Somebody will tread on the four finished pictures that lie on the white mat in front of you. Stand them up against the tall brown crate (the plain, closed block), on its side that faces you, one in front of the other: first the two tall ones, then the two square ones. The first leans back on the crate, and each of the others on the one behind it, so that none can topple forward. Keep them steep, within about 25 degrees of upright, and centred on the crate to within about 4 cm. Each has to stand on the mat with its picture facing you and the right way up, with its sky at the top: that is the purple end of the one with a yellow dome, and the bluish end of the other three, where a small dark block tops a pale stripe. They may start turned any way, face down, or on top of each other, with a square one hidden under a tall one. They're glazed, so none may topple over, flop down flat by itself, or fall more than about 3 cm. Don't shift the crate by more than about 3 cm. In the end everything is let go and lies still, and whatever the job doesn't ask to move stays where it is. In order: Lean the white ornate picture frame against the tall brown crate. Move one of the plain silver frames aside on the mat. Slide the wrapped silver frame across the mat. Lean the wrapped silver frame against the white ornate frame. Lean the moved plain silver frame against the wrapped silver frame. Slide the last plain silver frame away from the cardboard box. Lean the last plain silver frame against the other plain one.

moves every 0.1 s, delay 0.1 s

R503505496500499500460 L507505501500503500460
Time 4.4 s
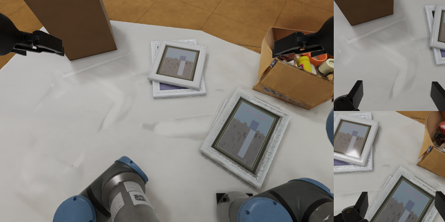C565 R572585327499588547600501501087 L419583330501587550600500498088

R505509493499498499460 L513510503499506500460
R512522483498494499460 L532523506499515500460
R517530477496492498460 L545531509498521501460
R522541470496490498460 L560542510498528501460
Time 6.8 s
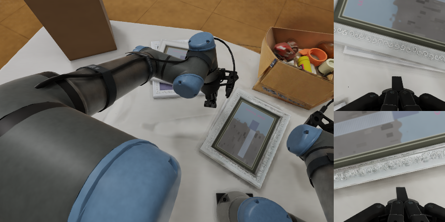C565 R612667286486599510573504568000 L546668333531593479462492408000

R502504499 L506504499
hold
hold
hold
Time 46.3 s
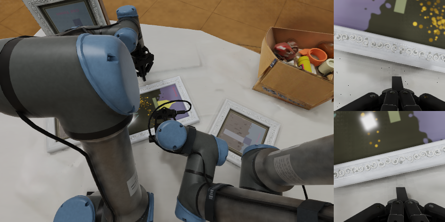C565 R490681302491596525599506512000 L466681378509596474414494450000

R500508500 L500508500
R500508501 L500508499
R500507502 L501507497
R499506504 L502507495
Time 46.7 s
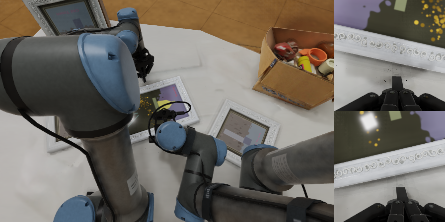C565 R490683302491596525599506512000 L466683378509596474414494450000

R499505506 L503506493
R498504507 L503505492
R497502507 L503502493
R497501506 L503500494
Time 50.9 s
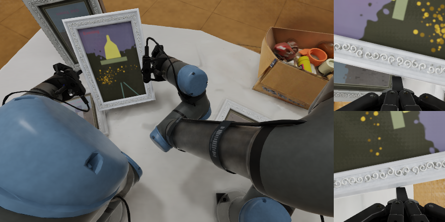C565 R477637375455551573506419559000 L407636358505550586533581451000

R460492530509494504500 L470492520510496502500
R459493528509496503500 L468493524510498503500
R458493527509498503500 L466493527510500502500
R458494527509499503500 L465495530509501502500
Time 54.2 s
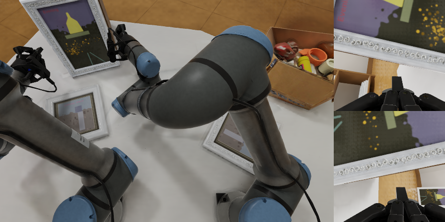C565 R439634406446525581509407535000 L362633382498524597529593478000

R502503440482499496500 L503503441482499496500
R495515450479499495500 L497515451479499495500
R487534453471498493500 L489532454471499494500
R490524468479499495500 L491524468479499495500
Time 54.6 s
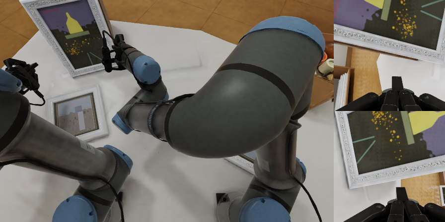C565 R439638388447545572504417555000 L362636364499545589534584458000

R488530464475499494500 L489531464475499494500
R485537457470498493500 L486538457470498492500
R479549441459497491500 L481549442460498491500
R479550441459498490500 L481551441459498491500
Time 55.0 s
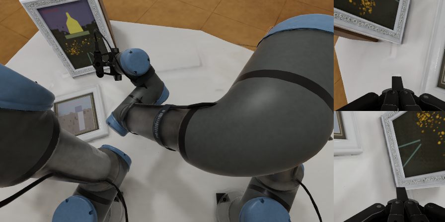C565 R433653370452576544495448585000 L357652346504578562544555428000

R479550441460498490500 L481551442459498490500
R481547446463498491500 L483547447462498491500
R483543450466498492500 L485542452466498491500
R489530466477499494500 L490530466477499494500
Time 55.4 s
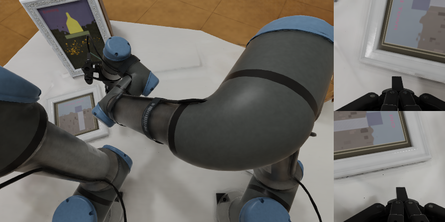C565 R426670350462592501489494599000 L351670326513597518549510414000

R493521477484499496500 L493520477485499496500
R497509491494499498500 L497508491494500499500
R498504496497500499500 L499503497497500499500
hold
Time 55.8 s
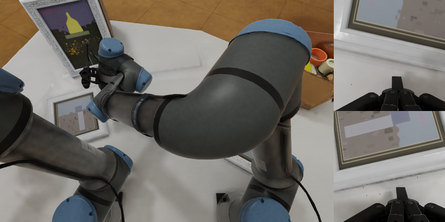C565 R424676344466593488488508599000 L349675320516598505550496414000

hold
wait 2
R500503500 L500504500
R500507500 L500507500
R500511500 L500511500
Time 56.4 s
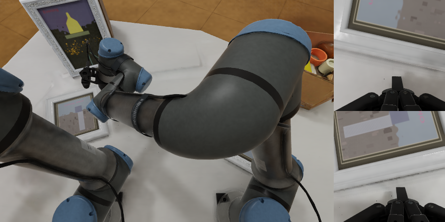C565 R424676344465593488488508599000 L349676321517598505550496414000

R501512500 L501511499
R501508499 L501508499
R501509499 L501507499
R501510499 L500509499
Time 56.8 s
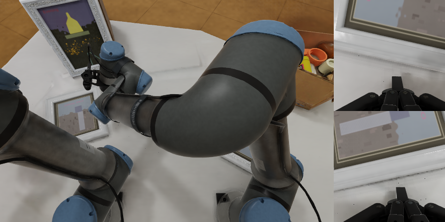C565 R424679344465593488488508599000 L349678320517598505550496414000

R500509500 L500508499
R500507500 L500507499
R500507500 L500506500
R500508500 L501508500
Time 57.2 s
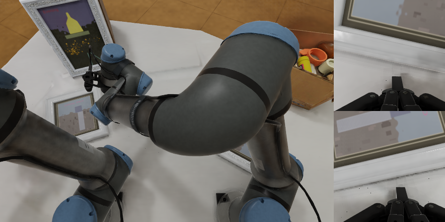C565 R424682344465593488488508599000 L349681320517598505550496414000

R500508499 L501507500
R498508498 L504507500
R497507498 L505506501
R495506498 L507505502
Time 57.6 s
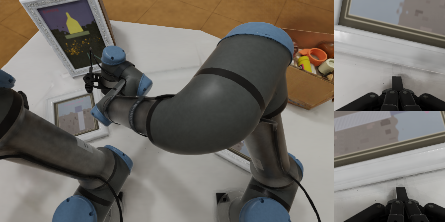C565 R423684344465593488488508599000 L350684321517598505550496414000

R493505498 L507504502
R492503497 L508503502
R493502497 L507502502
R495501498 L506501502
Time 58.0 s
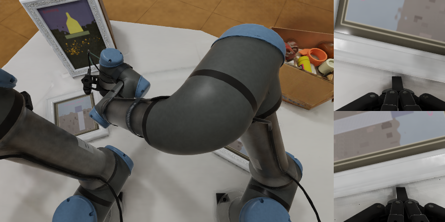C565 R421685343465593488488508599000 L352685321517598505550496414000

R497501499 L504500501
R498501499 L503500501
R498500499 L503500500
R498500499 L503500501
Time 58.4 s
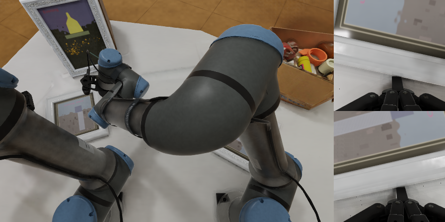C565 R421686343466593488489508599000 L353685321516599505550496414000

R498500499 L503500501
R498500499 L502500501
R498500499 L502500500
R498500499 L503500500
R498500499 L503500500
R497495498 L503496500
R497491498 L503493500
R498484502503499502500 L504486504504500501500
R498478506507499503500 L505482509507500502500
R501474515513499505500 L508477517513500504500
R503473520516500506500 L509477523516500504500
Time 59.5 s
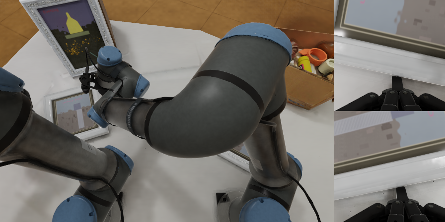C565 R421681345465593493488503599000 L353680323514598511550502414000

R505470527521499508500 L512474530521500506500
R506468530523499508500 L512472533523500506500
R507468532524499509500 L514471535524501507500
R506469532523500509500 L513472534524501507500
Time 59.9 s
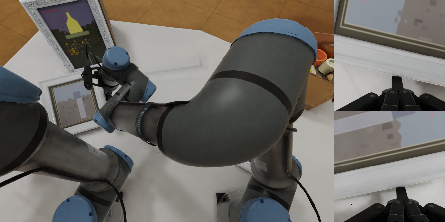C565 R424671355457589517489476596000 L356670334506593536549528418000

R507471532523500509500 L514474535524501507500
R507471533524500508500 L514475535524500507500
R508474533524499508500 L514477536524501506500
R508476534524499508500 L515479536524501506500
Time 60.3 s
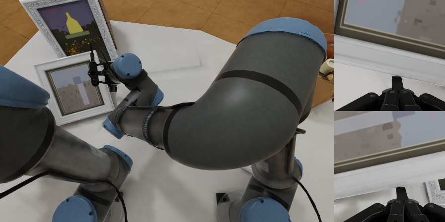C565 R428660370448572545494444583000 L360659348496576565544560433000

R509480534523499508500 L516481537524501506500
R509481534523500508500 L516482538524500507500
R509485535523499508500 L516485539523501507500
R509486536523499508500 L516487539523501507500
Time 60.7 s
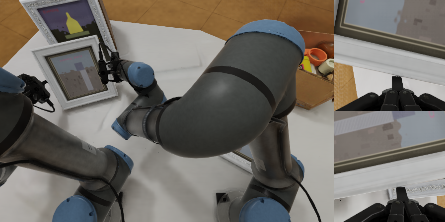C565 R432653383442551564500422562000 L364652361490553584537581454000

R507489539521499507500 L515490542521502506500
R505491541519500506500 L512492544519501505500
R500496541513500504500 L508496545513501503500
R496498539509499503500 L505499542509501502500
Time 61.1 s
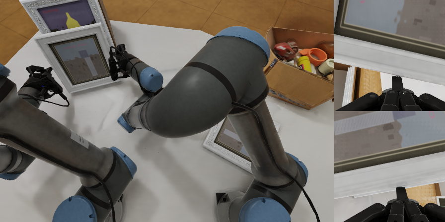C565 R435650396439531573506410543000 L367649374487532594531591473000

R493500530503499502500 L502500533504501501500
R492501522 L501501525
R492502513 L500502516
R493503509 L501504513
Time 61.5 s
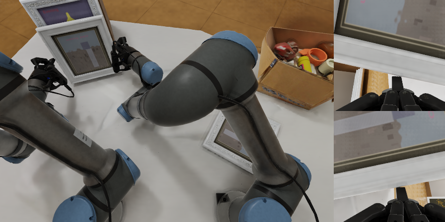C565 R434650408439526575508408539000 L366649386486527595529593478000

R494505504 L502505508
R495507502 L503506506
R495505500 L504504503
R496501499 L504502502
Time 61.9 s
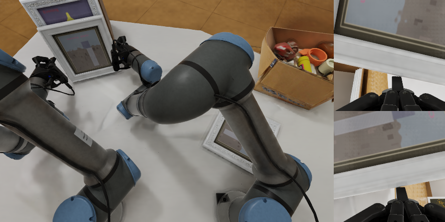C565 R433652410439526575508408539000 L365651388486527595529593478000

R496499498 L504500502
R496499497 L505500502
R496499497 L505500501
R496499497 L505500501
R496499497 L505500501
R496499497 L505500501
R503499499 L498500499
R509499501 L492500497
R515495496 L490496489
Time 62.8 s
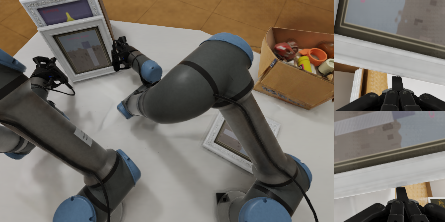C565 R434652410438526574508408539000 L365651388487527595529593478000

R519491491 L491492481
R519483472 L503484467
R518478460 L511478459
R528478449498502499500 L526478454498502499500
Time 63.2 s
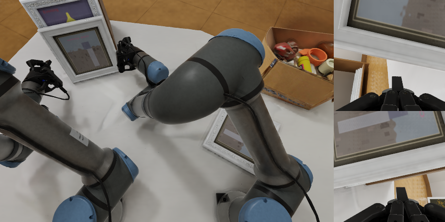C565 R440649404438526574508408539000 L364648380487527595529593477000

R538483446495504498500 L535482455495504498500
R553490446492506496500 L548491460492507497500
R558495447490508496500 L553496465491508496500
R564503452489509495500 L559503474489510496500
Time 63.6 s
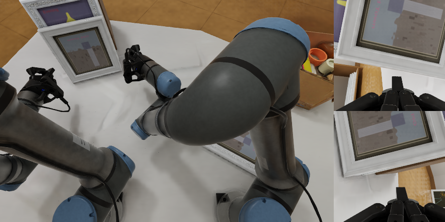C565 R457644383444535575507412546000 L380643363496536593531589467000

R566507454488510496500 L561506479488510496500
R569512458487511496500 L565511484486511496500
R569513459486512496500 L565513486486511496500
R569514460485512496500 L567514487486512497500
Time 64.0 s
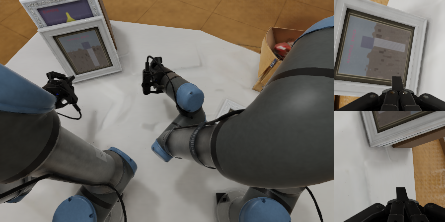C565 R479647368455548575509419557000 L400646357508549587531582451000

R569513459485511497500 L567514486486512497500
R570513459485511497500 L569514486485511498500
R570514459486512498500 L569514486485511498500
R569514459485512498500 L570514486485511498500
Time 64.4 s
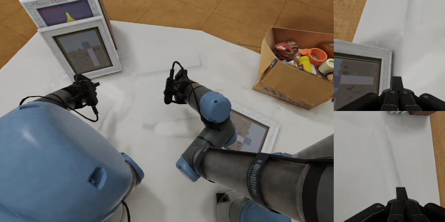C565 R504652353468564570515430570000 L425651352522563574525570433000

R570515459485512499500 L570514485485512498500
R569514459485511499500 L571514486485512499500
R569515458485512499500 L571514486485512500500
R569514458485512500500 L572515486485511500500
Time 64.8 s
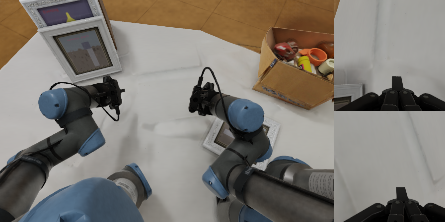C565 R529657338479577560525444579000 L451656347534575556515555418000

R569514457484512501500 L573515485485511501500
R569515457484512502500 L574515485485512501500
R568515457484512501500 L575515484484512501500
R568516457485512502500 L576516484484512502500
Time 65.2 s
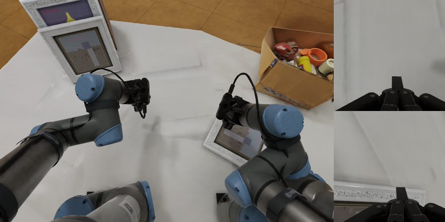C565 R554662322487588546538461584000 L478662342540585535502538407000

R568515457485512502500 L577516484484512503500
R567514458485512503500 L577516484485512503500
R566514458485512503500 L577515483485512503500
R565515458485512504500 L577515483485512504500
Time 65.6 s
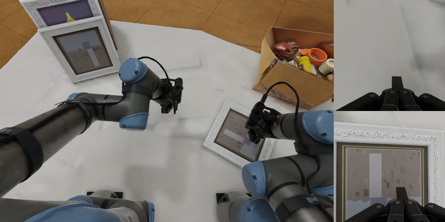C565 R579668307490595530551479583000 L506668336541591511486518403000

R565515458485512505500 L577515483485512505500
R559513462486511505500 L570515484486511505500
R554512465487510505500 L564514485487510504500
R537509475491507503500 L545509489491507503500
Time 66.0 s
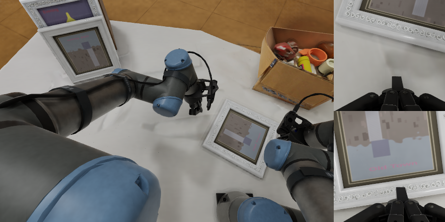C565 R604673291487598512565499576000 L536674329535593486470497405000

R525506483494505502500 L531506493494504502500
R510503493498502501500 L512503497
R505501497 L505501499
hold
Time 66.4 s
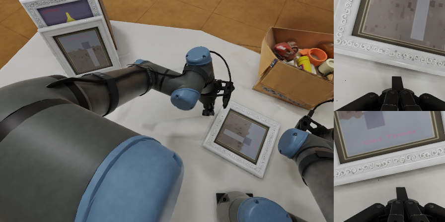C565 R610675286486599508568504573000 L544675328532593480467492406000

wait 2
R500503500 L500503500
R501507500 L500507500
R501511500 L501510500
R500512499 L500512500
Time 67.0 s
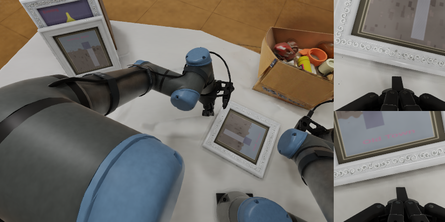C565 R611677287486599508568504573000 L544677328532593480467492406000

R500508499 L500508500
R500508499 L500508500
R500508500 L500509500
R500508500 L500508500
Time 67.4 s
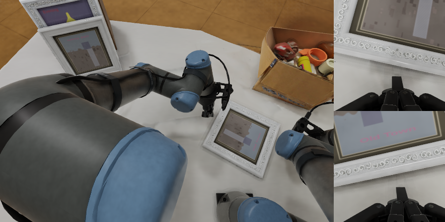C565 R611680287486599508568504573000 L544680328532593480467492406000

R500506500 L500507500
R500507499 L500507500
R499508499 L500509499
R499508499 L501508499
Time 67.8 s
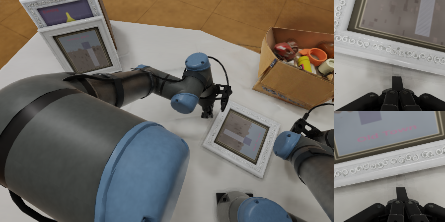C565 R611682287486599508568504573000 L544683328532593480467492406000

R497507501 L502507498
R496506502 L504507498
R494505503 L505506497
R494504503 L506505496
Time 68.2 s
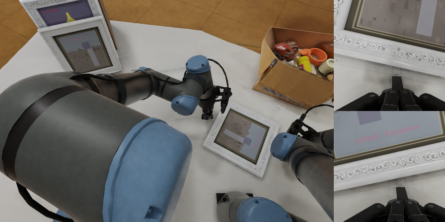C565 R610684288486599508568504573000 L545685327532593480467492406000

R493503503 L507503496
R494502503 L506502496
R496501502 L505501497
R497501501 L503500499
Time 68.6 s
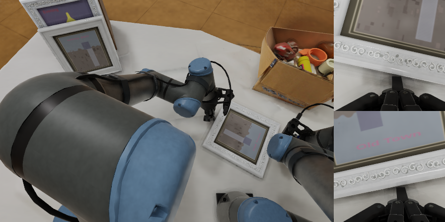C565 R608685289486599508568504573000 L547685326532593480467492406000

L502500499
L502500499
L502501499
L502500499
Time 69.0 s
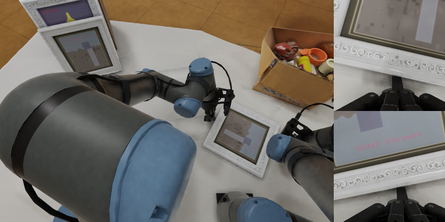C565 R607685289486599508568504573000 L547685326532593480467492406000

L502500499
L502500499
L502500499
L502500499
R498496500 L502496499
R498492501 L502492498
R497489505500498500500 L498489499500498500500
R495490510500496500500 L494489499501497500500
R489493521501491501500 L483493500500492500500
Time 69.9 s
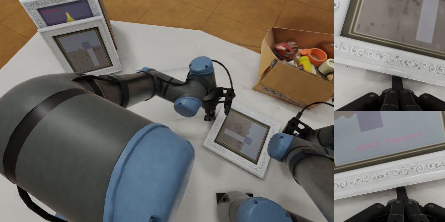C565 R607682290486599507567504575000 L546683326532593481469492405000

R485497528501488501500 L475496500500489499500
R479499537501484501500 L468498500500484499500
R477500540500483500500 L466498500500483499500
R475499542500482500500 L466498500500483499500
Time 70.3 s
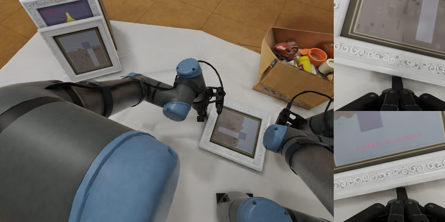C565 R601681301485599505552504585000 L535682326535593487486492401000

R474500541500483501500 L467498500500483499500
R473500540500483501500 L469498499501483499500
R472500540500483501500 L470498500500483499500
R471500539500483500500 L471498500500484500500
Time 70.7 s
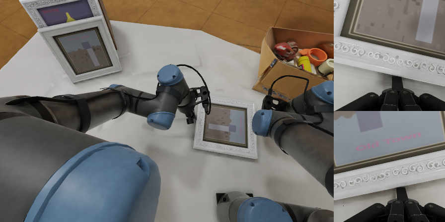C565 R593681314484599502536504593000 L523682326537593494505492400000

R471500538500484500500 L473498500500484499500
R470500537500484501500 L475498499501485500500
R469500537500484501500 L476498499501485499500
R468501536500484501500 L477497500501485500500
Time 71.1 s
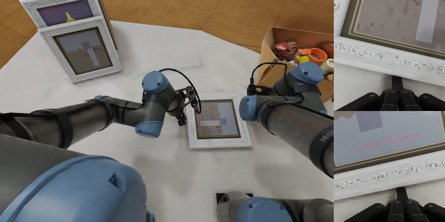C565 R584681328484599499516504599000 L513682325537593501525492403000

R467501536500484501500 L477498500500484499500
R467500536499484501500 L479498501500485499500
R466500535499484501500 L480498501500485499500
R466500534500485500500 L481498501501485499500
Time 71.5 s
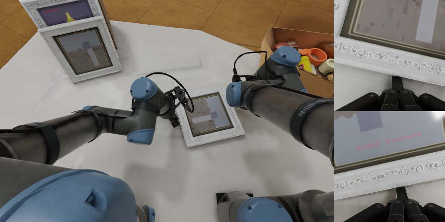C565 R571681343484599495493504600000 L503682325536593509545491411000

R466501533500485500500 L482497501501485500500
R465501532500485500500 L483498502501485500500
R465501532499485501500 L484497503501486500500
R464501530499485501500 L484498503501486499500
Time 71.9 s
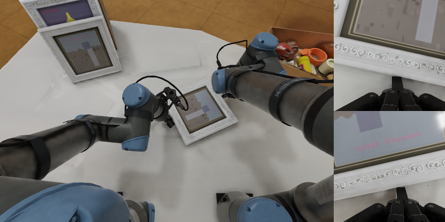C565 R560681356486599493475504597000 L496682325533593516562492422000

R463501530499485501500 L485497503501486499500
R462501529500485500500 L486498503501485499500
R462501529500485500500 L487498504501485500500
R461501528499485500500 L487498505501486500500
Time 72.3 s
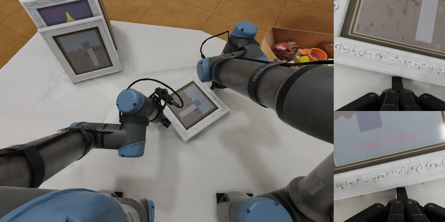C565 R547681367488599490458504590000 L490682325530593522575492434000

R461501527499485501500 L487497506501486500500
R460501526499485501500 L488497506501486499500
R461502526499486500500 L489497506501486499500
R460502525499486500500 L490498507501486500500
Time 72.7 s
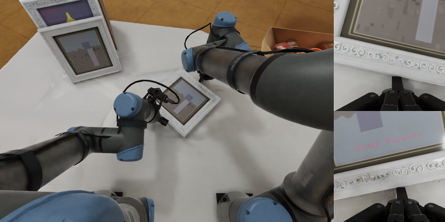C565 R535681377489599488443504582000 L486682326526593526584492447000

R460502525499486500500 L490497508501486500500
R461501522500486501500 L491498508501486500500
R461501521499486500500 L491498508501487499500
R469502515499489500500 L493499507501489500500
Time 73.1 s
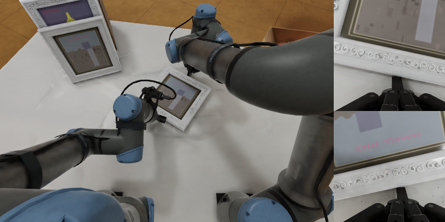C565 R520681387491599487429503570000 L482682328520593531593492465000

R475503511499491500500 L495499507501492500500
R485506505499495500500 L498501505501495500500
R488506504499496500500 L499502505501497500500
R493509500 L500504504
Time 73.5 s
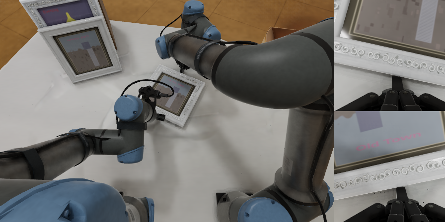C565 R514682391493599486423504564000 L480683329517593532596492472000

R496509498 L500506503
R498507497 L500503503
R498504497 L500501503
R498502497 L500498503
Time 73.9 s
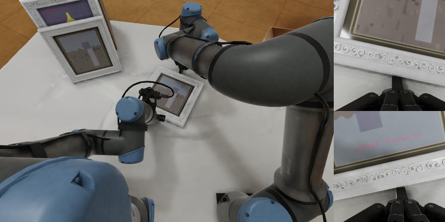C565 R513684392493599485423504563000 L480685329517593532596492473000

R498502497 L501498503
R498502497 L501498503
R498502497 L501498503
R498502497 L501498503
R498502497 L501497503
R501502503 L497497497
R504502509 L494497491
R506496513 L493492488
R508489512 L494488489
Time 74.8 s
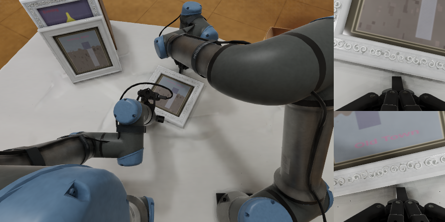C565 R513684394493599485422504563000 L479684327517593533596492473000

R506476506500502500500 L495475495500501500500
R506467501500503500500 L494467499500503500500
R515466492499512501500 L486466510499512500500
R524473486498519502500 L477473517498520501500
